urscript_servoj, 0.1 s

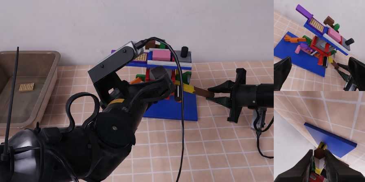R joints -5 116 -57 95 46 8, 440 -184 63, 52 67 -53, -83 26 -49, 18. L joints -55 93 -54 -86 -36 24, 350 16 199, 87 -23 -43, 7 -81 58, 100. Camera 14 18 543, 68 2 -73, -1 -100 -3
servoj([-0.0804, 2.0182, -1.0004, 1.6500, 0.7995, 0.1439]) # right
rq_move(210) # right
servoj([-0.9575, 1.6242, -0.9486, -1.4923, -0.6322, 0.4102]) # left
rq_move(1) # left

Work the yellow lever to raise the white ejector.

servoj([-0.0812, 2.0191, -1.0004, 1.6512, 0.8017, 0.1418]) # right
rq_move(245) # right
rq_move(0) # left
